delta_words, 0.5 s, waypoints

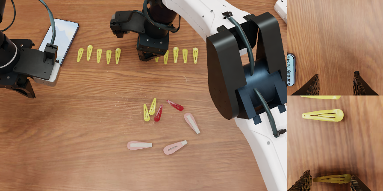R -32 679 460, -28 96 2, 7 0 100, 44. L -271 601 325, 16 99 -4, -18 -1 -98, 36. Camera 699, -5 90 44, 100 6 0

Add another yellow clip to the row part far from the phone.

R right 3 down 4 near 3 tipnear 1 tipright 1 open 15 L left 1 tipaway 0 close 1
